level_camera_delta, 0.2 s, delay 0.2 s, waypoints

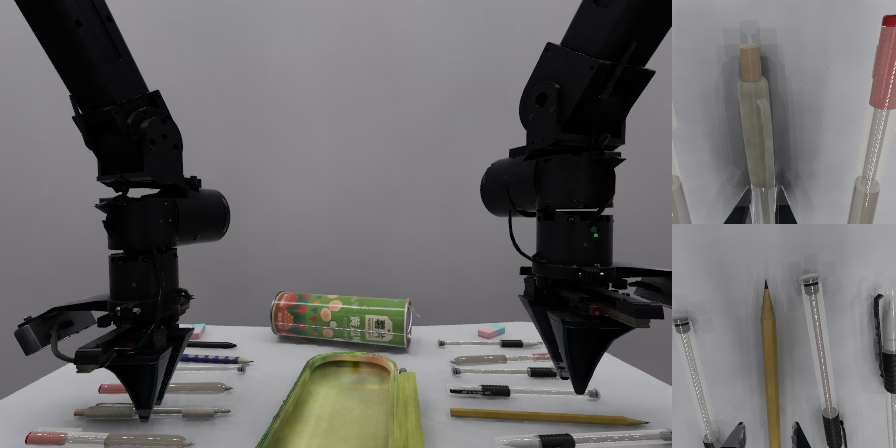R 208 143 319, 0 100 0, -11 0 -99, 22. L -175 176 332, 1 100 1, 0 -1 100, 10. Camera 190, 0 3 100, 100 1 0

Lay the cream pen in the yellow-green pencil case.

R500501500500500500499 L512446499500522501490
